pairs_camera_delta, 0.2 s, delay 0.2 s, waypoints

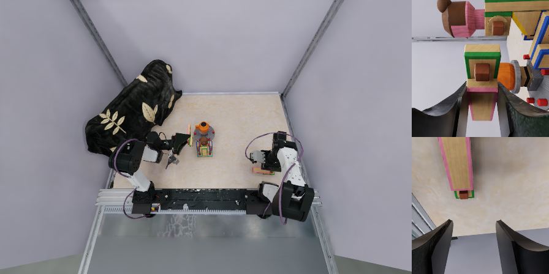R 373 156 919, 1 45 89, 11 -89 44, 54. L -95 7 929, 100 -4 -2, 3 45 89, 31. Camera 979, -2 -48 -88

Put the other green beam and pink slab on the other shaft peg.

R: position x=+13 y=+22 z=+25 rotation rx=-1.5 ry=+0.7 rz=-1.9 grip=-1 | L: position x=+2 y=+11 z=+3 rotation rx=-0.8 ry=+0.2 rz=+0.4 grip=-31
